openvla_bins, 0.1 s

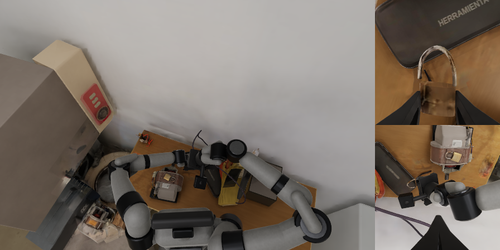R 37 167 930, -22 43 88, -97 -21 -14, 0. L 41 230 1306, 34 42 84, 0 90 -44, 32. Camera 1366, -2 -52 -85

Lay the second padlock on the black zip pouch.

128 128 128 128 128 128 0 134 130 130 127 128 127 60
